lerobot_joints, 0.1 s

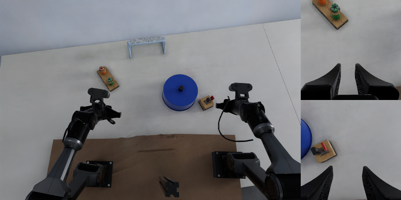R joints -3 66 -28 -3 31 6, 238 -316 140, 42 -6 -91, -14 -99 1, 45. L joints -6 66 -38 -1 40 1, 256 227 142, 43 -11 -90, -24 -97 0, 24. Camera -11 44 991, 33 -1 -95, -7 -100 -1
{"right_j1.pos": -3.3, "right_j2.pos": 66.3, "right_j3.pos": -28.4, "right_j4.pos": -2.5, "right_j5.pos": 30.5, "right_j6.pos": 6.5, "right_grip.pos": 46, "left_j1.pos": -6.2, "left_j2.pos": 65.9, "left_j3.pos": -37.6, "left_j4.pos": -0.7, "left_j5.pos": 39.6, "left_j6.pos": 0.6, "left_grip.pos": 24}

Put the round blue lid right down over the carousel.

{"right_j1.pos": -5.9, "right_j2.pos": 65.2, "right_j3.pos": -27.8, "right_j4.pos": -1.3, "right_j5.pos": 30.6, "right_j6.pos": 4.6, "right_grip.pos": 46, "left_j1.pos": -6.2, "left_j2.pos": 65.9, "left_j3.pos": -37.6, "left_j4.pos": -0.7, "left_j5.pos": 39.6, "left_j6.pos": 0.6, "left_grip.pos": 24}
